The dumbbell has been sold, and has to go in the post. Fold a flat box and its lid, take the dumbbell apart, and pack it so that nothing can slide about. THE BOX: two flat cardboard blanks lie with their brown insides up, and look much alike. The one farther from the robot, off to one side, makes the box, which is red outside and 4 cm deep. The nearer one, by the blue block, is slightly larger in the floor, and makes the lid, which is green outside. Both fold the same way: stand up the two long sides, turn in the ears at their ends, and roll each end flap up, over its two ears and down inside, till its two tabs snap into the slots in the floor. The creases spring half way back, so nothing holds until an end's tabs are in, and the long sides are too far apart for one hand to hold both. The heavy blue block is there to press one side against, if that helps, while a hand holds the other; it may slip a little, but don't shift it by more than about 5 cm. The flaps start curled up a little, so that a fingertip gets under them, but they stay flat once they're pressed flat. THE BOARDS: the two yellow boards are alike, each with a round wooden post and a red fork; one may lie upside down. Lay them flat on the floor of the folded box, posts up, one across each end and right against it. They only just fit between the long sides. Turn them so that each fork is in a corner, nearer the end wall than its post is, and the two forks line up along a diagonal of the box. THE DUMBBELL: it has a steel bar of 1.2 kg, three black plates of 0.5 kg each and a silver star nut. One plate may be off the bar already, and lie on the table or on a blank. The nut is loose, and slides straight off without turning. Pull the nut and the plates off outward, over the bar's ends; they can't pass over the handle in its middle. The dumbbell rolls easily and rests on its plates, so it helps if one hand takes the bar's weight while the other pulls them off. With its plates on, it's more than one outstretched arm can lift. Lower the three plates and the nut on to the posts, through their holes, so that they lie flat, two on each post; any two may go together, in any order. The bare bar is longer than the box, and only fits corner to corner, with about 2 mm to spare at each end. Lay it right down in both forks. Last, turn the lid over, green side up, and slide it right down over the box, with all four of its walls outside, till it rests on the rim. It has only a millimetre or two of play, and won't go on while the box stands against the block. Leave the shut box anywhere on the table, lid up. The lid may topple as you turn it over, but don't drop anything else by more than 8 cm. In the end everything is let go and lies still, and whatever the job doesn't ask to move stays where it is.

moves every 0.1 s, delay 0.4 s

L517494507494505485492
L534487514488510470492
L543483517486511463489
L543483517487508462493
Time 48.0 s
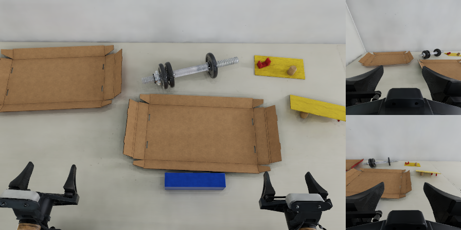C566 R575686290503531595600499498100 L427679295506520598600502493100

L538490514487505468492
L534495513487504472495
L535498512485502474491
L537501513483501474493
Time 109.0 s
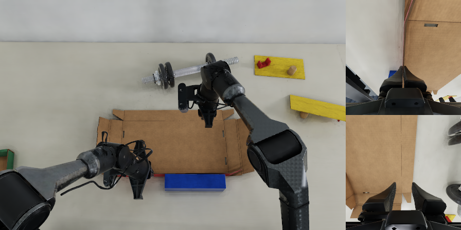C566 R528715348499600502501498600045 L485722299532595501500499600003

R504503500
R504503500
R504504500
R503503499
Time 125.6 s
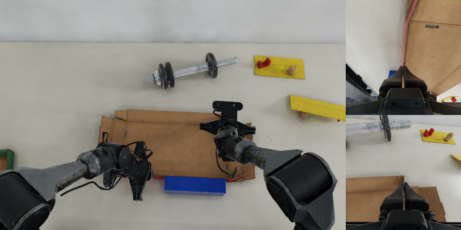C566 R548721343517577561598489486003 L485722297532595500501499600003

R501501494493495506500
R501501495494495505500
R501501498496497502500
hold
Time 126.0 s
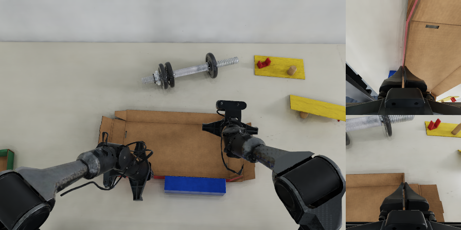C566 R548722341510582556599495490003 L485722297532595500501500600003

hold
R502500501
R502500501
R502500501
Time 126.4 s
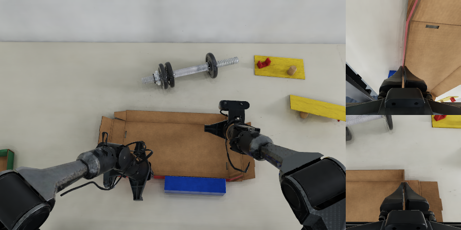C566 R548722339504586550600500493003 L485722298532595500500500600003

R502500501
R502500501
R502500501
R502500501
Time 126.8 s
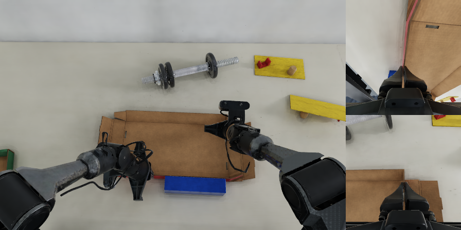C566 R548723339504587550600500493003 L485722298532595500500500600003

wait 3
R501500501501499499524
R501500501501499499524
R500496504501500500513
R498490509503500501500 L500500496499503500499
R497489509503500501500 L500500496499503500499
R498490508503500501500 L500500496499503500499
R501479504503500501500 L500500496
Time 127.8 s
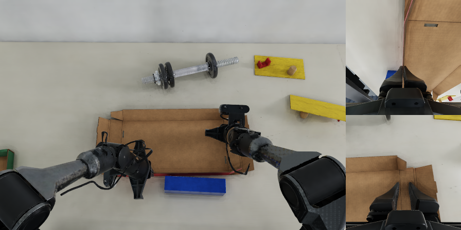C566 R549725336505588547600498494025 L485722299532595502499498600003

R504468499 L500500496
R501465498499493495500 L500500497
R500469499496487489500 L500500497
R495483503492475481507 L500500498
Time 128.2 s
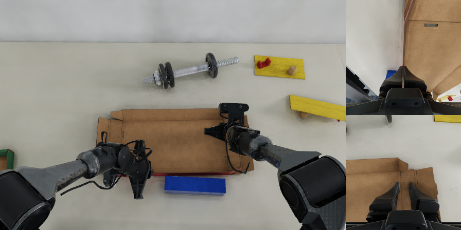C566 R548724337504587548600499494025 L485722299533594502499498600003

R489494506490466476507
R484502508487459474509
R482508508485457475506
R482510508483455477508
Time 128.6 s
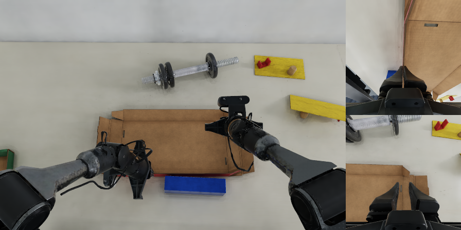C566 R547714338504587549600494504027 L485722299533594501500498600003

R482510508482454480506
R482510507482452484508
R481510507482452487505
R481510507483450491507
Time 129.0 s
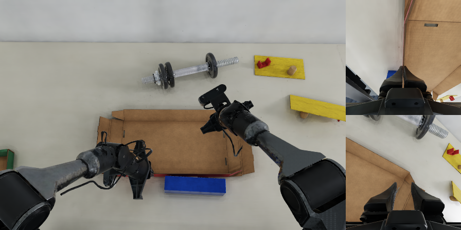C566 R542712343507592540583472548038 L485722299533594501501498600003

R482509507483450493506
R491507503488466496500
R497506499492483498500
R502505496495496500500
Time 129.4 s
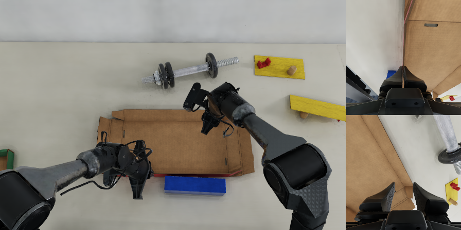C566 R534714347505597526540475588047 L485722299533594501501498600003

R503505497497500500500
R504504498
R503504498
R503503498
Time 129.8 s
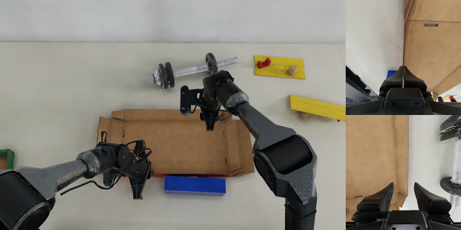C566 R530715349500599516504484599052 L485722299533594501501498600003

R502503498
R501502499
hold
hold
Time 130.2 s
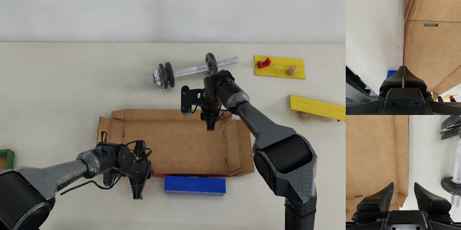C566 R531716349500599515504485599052 L485722299533594501501498600003

hold
hold
hold
L498499497500502500499
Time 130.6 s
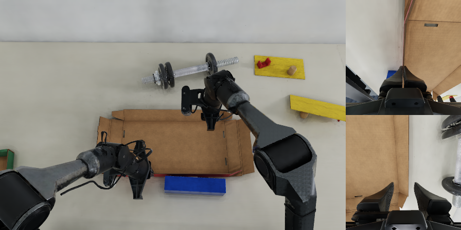C566 R531716349500599515505485599052 L485722299533594501501498600003

L497497495500504500499
R499511499495501500500 L497499495500504500499
R499522499490501500500 L497501495501504499499
R499525498488501500500 L498501497
R499523496489500500500 L499500498
R498513497494500501500
R498504500
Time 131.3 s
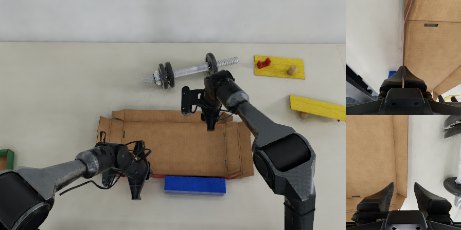C566 R531718349500599512505488599052 L484722298533595500503499600003

R498499497500500501492
R498497494501500500492
R498494491501500500483
R497488491502500501486
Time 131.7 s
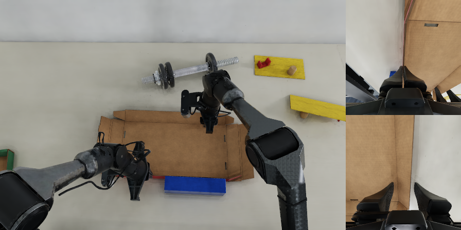C566 R531726347500600500506500600052 L484722297533594500505499600003

R496485490502500501478
R496487486500499500484
R496491486499500500492
R496495484498500499495
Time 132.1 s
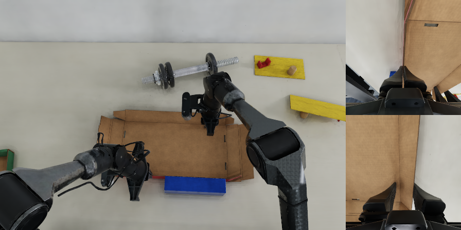C566 R532726345500600499506501600036 L484722297534594500505498600003

R496496484498500499495
R496497485
R496498487
R496498490
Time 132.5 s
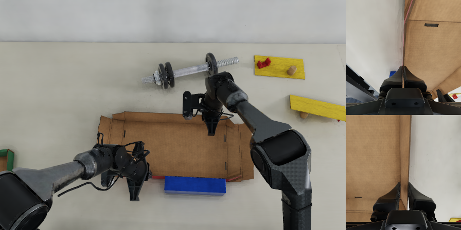C566 R532723344499600502506498600017 L484722297534594501505498600003

R496498491
R496498491
R496497494499499500486
R496496498499499500486
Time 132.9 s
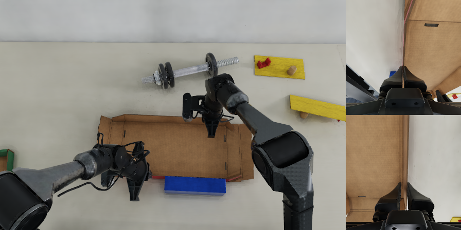C566 R532722343499600501507499600014 L484722297534594501505498600003

R497497499
R497498497
R497498497
R497498497
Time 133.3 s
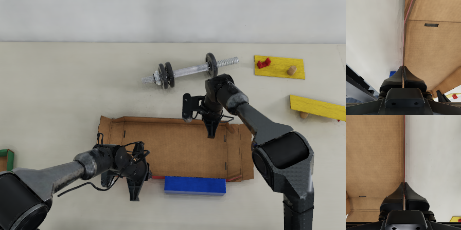C566 R532722342500600502506498600003 L484722297534594501505498600003

R497498497
R497499497
R497499497
R497500497
R497501497
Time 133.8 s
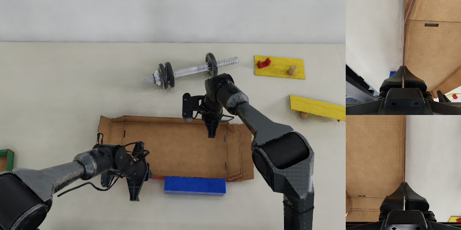C566 R532721343500600502505498600003 L484722297534594501505498600003

R497501498
R498501498
R498501498
R498501498
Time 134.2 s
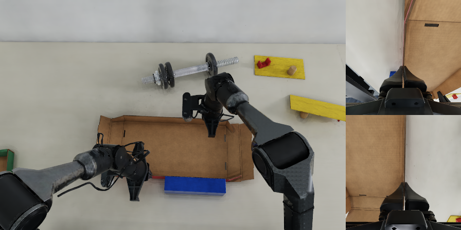C566 R532721343500600502505498600003 L484722297534594501505498600003

R498501498
R498501498
R498501498
R498501498
R498501498
R499501499
R499501499
R499501499
R499501499
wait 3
R499504499 L500500500500500500519
R499507499 L500500500500500500519
R500506500 L494484500503507502511
R503505500 L490467502507513503500
R503504500 L480469503513528506495
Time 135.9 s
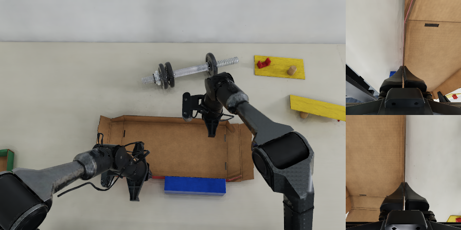C566 R531721342500600501505499600003 L484722297534594500505498600005

R504503500 L473478504517539509495
R504503500 L467489504519547511494
R504503500 L464494503519550512500
R504503500 L463496502518551512495
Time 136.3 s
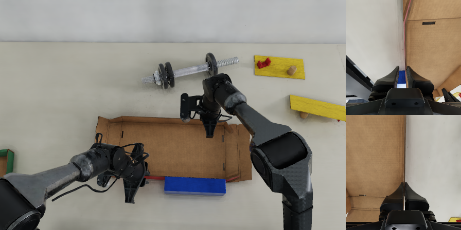C566 R530721342500600501505499600003 L481718295530595499516496599019

R504503500 L464497503516551513500
R504503500 L464497503515552514500
R503502500 L465496504514552515500
R503501500 L468499504511547514493
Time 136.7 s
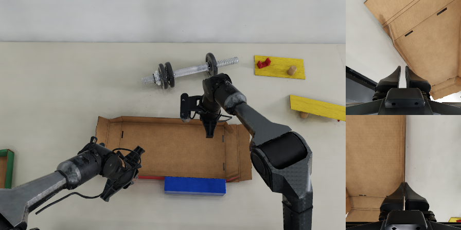C566 R530721342500600501505499600003 L471715294519598503564485575011

R503500500 L473502504509542512493
R503500500 L485507505507526507500
R503500500 L495511506505513503500
R503500500 L506515513505503499500
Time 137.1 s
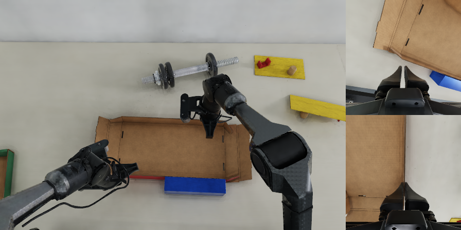C566 R530722342499600502505498600003 L459716293507599509597491525004

R502500500 L511519516504500497500
L511513525503499497500
L510506533503499497500
L513499536504499497500
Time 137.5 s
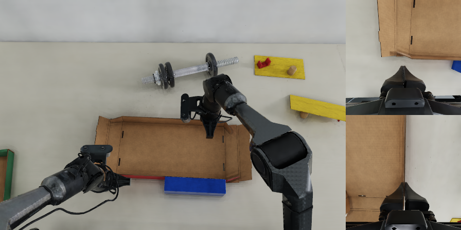C566 R530722342499600501506499600003 L453719293499599512600501495000

L518496535504500497500
L510478535504499497500
R498499500 L501461537505499496500
R497499500 L501465551505500496500
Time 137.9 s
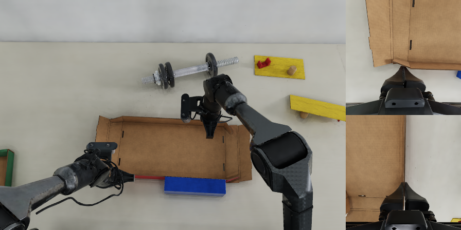C566 R531722342499600501506499600003 L454724297499599511600502494000

L502476561504499496500
L503487568503499497500
L504493570502499498500
L503494569
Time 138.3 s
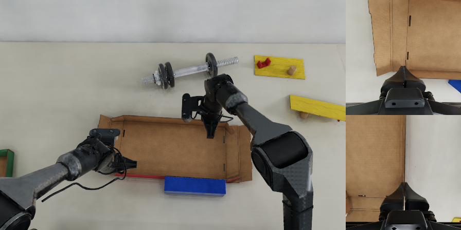C566 R531722342499600501507499600003 L456719307499599513600502494000

L502493569502499498500
L502495568503499498500
L502496567503499498500
L501510546503499498500
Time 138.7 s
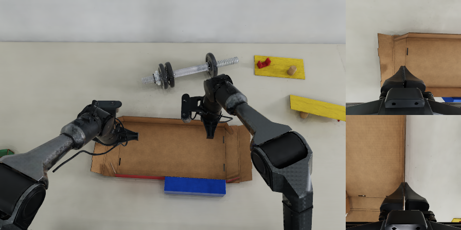C566 R531722342499600501506499600003 L457716327500599514600501494000

L500523526502499498500
L500520501
L501510489503499498500
L506502482503499498500
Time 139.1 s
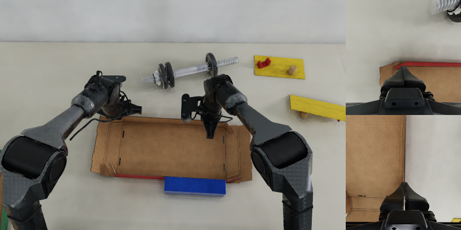C566 R531722342499600501506499600003 L458717347500599514600501493000

L512498480503499498500
L507479490504499497500
L498461500505498497500
L484459497505498488514
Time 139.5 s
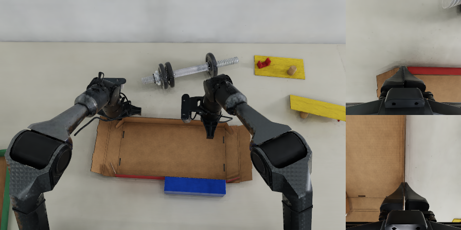C566 R531723342500600500506500600003 L457724346500599512600501494000

L473465489505498479508
L466480483505498472506
L467490484506498470500
L468495486508498470507
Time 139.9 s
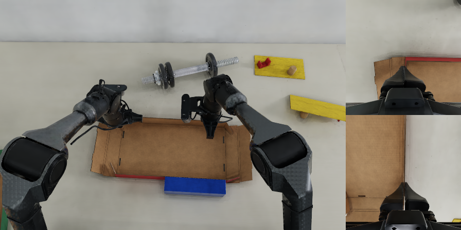C566 R531723342500600500506500600003 L458719340501599512600500493002

L467495487508498471507
L467501487508498472508
L468507485508498472505
L484519491506499481500
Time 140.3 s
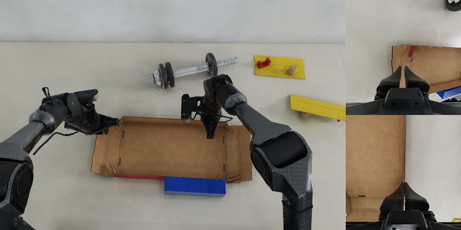C566 R531723342500600500506500600003 L447715331529595511596471496010

L499526498505499489500
L517518503503499494500
L525508505503498496500
L528498506503498495509
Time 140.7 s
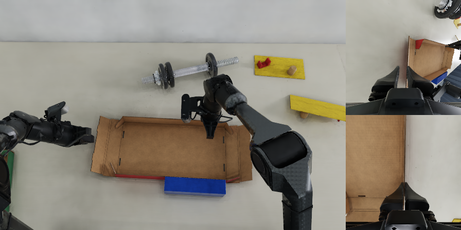C566 R531723342500600500506500600003 L436718325556581516583444496019

L528494506502498493509
L526491505502498491514
L525489504501499490510
L526488503501499491510
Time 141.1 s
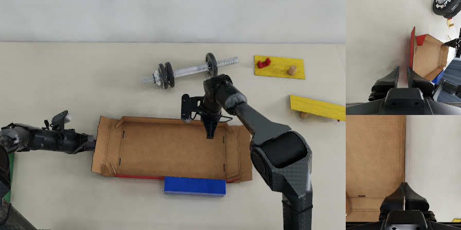C566 R531723342500600500506500600003 L442724323564575516577436496021

L528489502501500494506
L528491501501500496500
L526492502
L524494502
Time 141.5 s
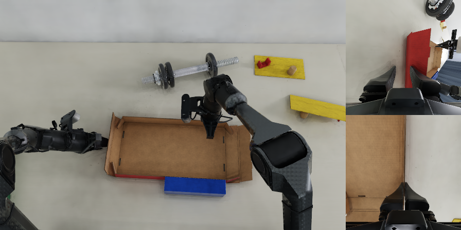C566 R531723342500600500506500600003 L450722324569570518572431496038

L525495502
L517499502500499507500
L508500503500499515500
L503501504500499519495
